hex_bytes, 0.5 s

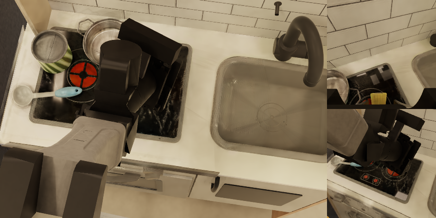R -15 834 312, 40 61 69, 87 -1 -49, 45. Camera 876, 0 96 29, 100 0 0

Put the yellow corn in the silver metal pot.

7348038997F97C27E0649
